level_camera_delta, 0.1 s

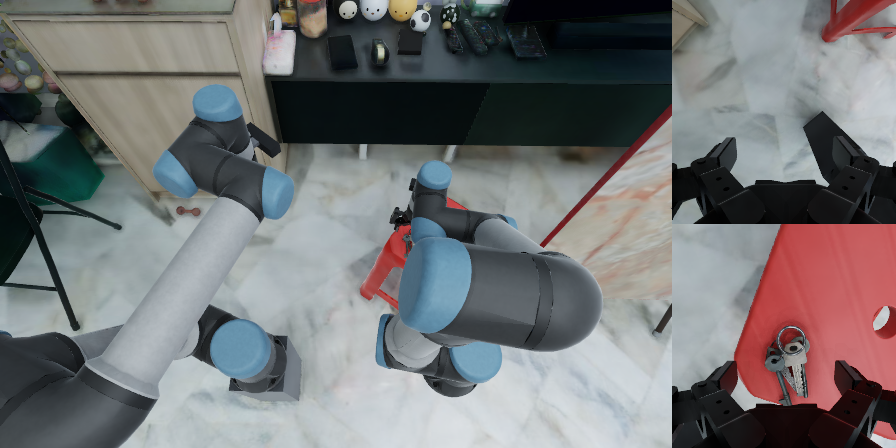R 224 976 503, 0 100 0, 96 0 -28, 85. L -202 735 474, 1 100 -2, 74 -2 -67, 85. Camera 1026, 0 88 48, 100 0 0

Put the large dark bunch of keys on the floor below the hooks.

R499517498500503500500 L500500500
